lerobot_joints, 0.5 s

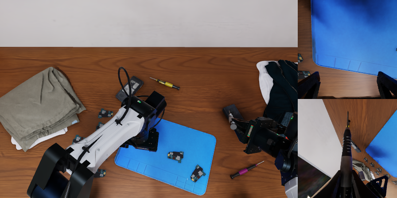R joints -18 56 44 -34 -43 88, 283 -221 216, 69 48 -53, -68 20 -71, 15. L joints -35 102 75 -67 1 -28, 246 71 92, -6 3 -100, -12 -99 -3, 75. Camera 23 35 837, 48 1 -88, 1 -100 0
{"right_j1.pos": -18.3, "right_j2.pos": 56.1, "right_j3.pos": 44.0, "right_j4.pos": -34.4, "right_j5.pos": -42.8, "right_j6.pos": 88.0, "right_grip.pos": 16, "left_j1.pos": -35.1, "left_j2.pos": 102.1, "left_j3.pos": 75.1, "left_j4.pos": -67.1, "left_j5.pos": 1.0, "left_j6.pos": -28.1, "left_grip.pos": 79}

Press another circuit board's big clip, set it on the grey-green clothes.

{"right_j1.pos": -18.3, "right_j2.pos": 56.1, "right_j3.pos": 44.0, "right_j4.pos": -34.4, "right_j5.pos": -42.8, "right_j6.pos": 88.0, "right_grip.pos": 0, "left_j1.pos": -44.4, "left_j2.pos": 108.9, "left_j3.pos": 81.8, "left_j4.pos": -64.2, "left_j5.pos": 0.5, "left_j6.pos": -38.2, "left_grip.pos": 79}
